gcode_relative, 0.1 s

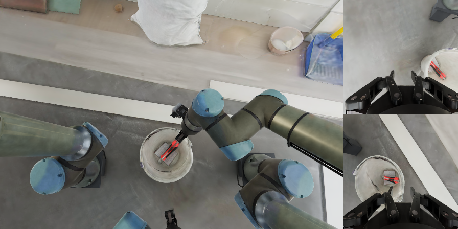R 160 -56 205, -14 13 -98, 73 -66 -19, 56. L -167 -9 251, 0 0 -100, 97 25 0, 56. Camera 79 1 884, 24 0 -97, 1 -100 0

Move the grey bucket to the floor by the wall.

T1 G91 G1 X0.1 Y0.2 Z-5.8 A0.0 B0.0 C0.0 S56.2
T2 G91 G1 X0.0 Y0.0 Z0.0 A0.0 B0.0 C0.0 S55.6
